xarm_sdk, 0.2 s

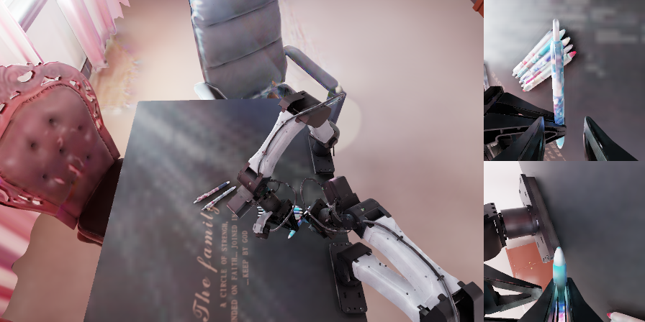R 150 96 71, -68 54 -51, 38 -34 -86, 10. L 108 89 96, 38 -30 -88, -68 55 -48, 36. Camera 316 455 948, -1 -57 -82, -100 2 0
right.set_servo_cartesian([149.6, 96.1, 70.6, -120.3, 1.3, 50.7])
right.set_gripper_position(82)
left.set_servo_cartesian([107.9, 88.6, 96.2, -151.3, 0.4, -128.7])
left.set_gripper_position(313)

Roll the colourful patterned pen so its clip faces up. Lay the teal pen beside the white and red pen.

right.set_servo_cartesian([150.2, 96.1, 71.2, -120.2, 1.2, 50.5])
right.set_gripper_position(27)
left.set_servo_cartesian([108.2, 85.9, 96.3, -150.7, -0.4, -129.3])
left.set_gripper_position(309)
